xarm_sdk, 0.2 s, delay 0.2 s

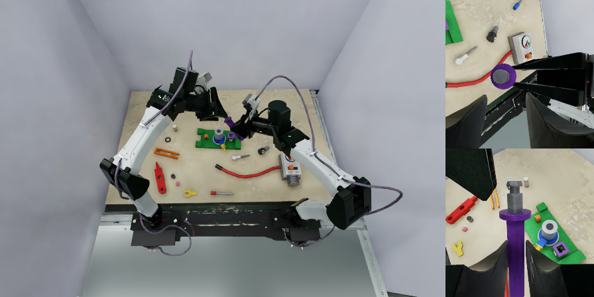R 309 -37 284, 44 86 -25, 86 -49 -15, 18. L 318 14 339, 37 -70 -60, -26 -70 66, 45. Camera -163 8 966, 48 0 -88, -1 -100 -1
right.set_servo_cartesian([308.8, -37.3, 284.1, -149.8, -73.0, 31.4])
right.set_gripper_position(173)
left.set_servo_cartesian([317.6, 13.7, 339.3, 132.6, -26.6, 5.4])
left.set_gripper_position(436)

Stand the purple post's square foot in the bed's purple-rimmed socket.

right.set_servo_cartesian([307.2, -34.1, 294.3, -147.6, -75.2, 30.4])
right.set_gripper_position(47)
left.set_servo_cartesian([317.5, 13.7, 339.4, 132.5, -26.6, 5.4])
left.set_gripper_position(433)
